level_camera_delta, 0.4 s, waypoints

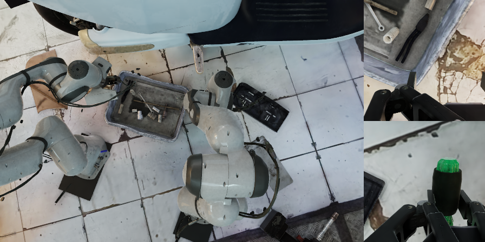R 109 1267 303, -5 100 5, -100 -6 7, 36. L -385 1203 352, -1 99 13, -98 1 -18, 89. Camera 1338, -3 99 14, 100 3 0

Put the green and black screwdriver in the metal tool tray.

R432466462510450495464 L500500500500500500500
